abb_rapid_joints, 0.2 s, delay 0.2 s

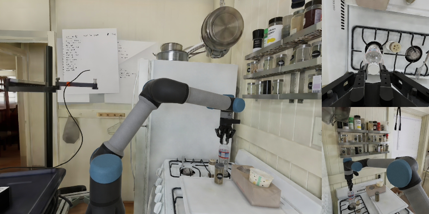R joints -168 -55 62 -98 -90 107, 692 278 216, -1 0 -100, -100 9 1, 25. Camera 71 -606 495, 21 97 -8, 98 -21 5
MoveAbsJ [-168.5,-54.7,62.4,-97.6,-90.0,106.6], vmax, fine, tool0;
g_MoveTo 25.3;

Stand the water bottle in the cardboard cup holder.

MoveAbsJ [-168.5,-55.1,59.4,-94.1,-90.0,106.6], vmax, fine, tool0;
g_MoveTo 0.0;
